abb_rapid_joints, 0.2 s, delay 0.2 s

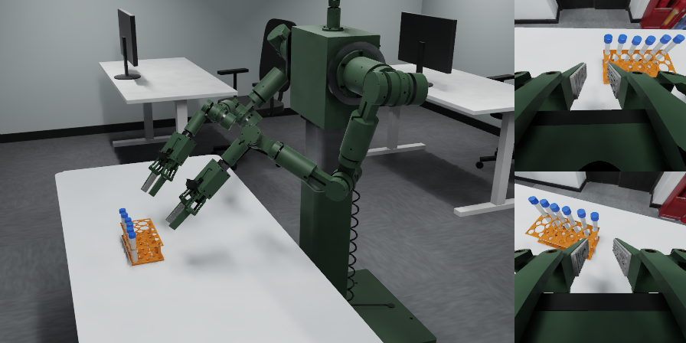R joints 138 -93 24 75 11 -66 -133, 660 -78 137, 65 26 -71, 37 -93 0, 40. L joints -95 -110 135 -98 41 81 -39, 631 192 136, 70 2 -71, 3 -100 0, 34. Torso joints 212. Base. Camera 898 1808 883, -29 -89 -34, -95 31 0
T_ROB_R: MoveAbsJ [138.3,-92.6,24.2,75.2,11.1,-66.3,-133.0], vmax, fine, tool0;
T_ROB_R: g_MoveTo 39.6;
T_ROB_L: MoveAbsJ [-95.0,-109.6,134.8,-98.3,40.8,81.1,-39.5], vmax, fine, tool0;
T_ROB_L: g_MoveTo 33.6;
Set_torso [212.0];
Set_base [0.0,0.0,0.0];

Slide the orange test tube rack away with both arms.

Stop;
